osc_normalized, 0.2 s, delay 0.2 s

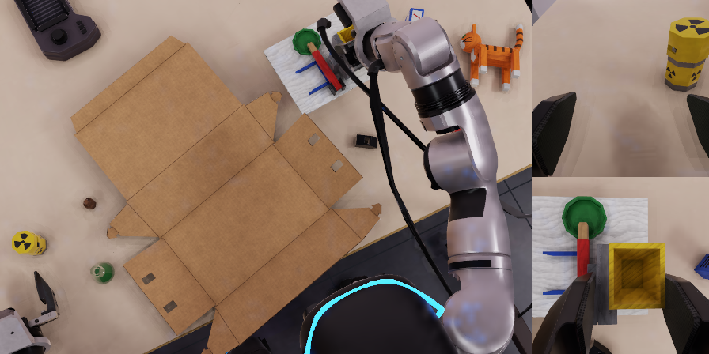R 415 -204 123, 48 3 -88, 9 -100 1, 44. L 301 406 34, 96 3 -28, 0 -99 -13, 82. Camera 123 67 918, 20 -9 -98, -41 -91 0

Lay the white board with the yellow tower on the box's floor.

[-0.048, 0.093, 0.093, 0.002, 0.004, 0.223, 1.00, 0.000, 0.000, 0.000, 0.000, 0.000, 0.000, -1.00]
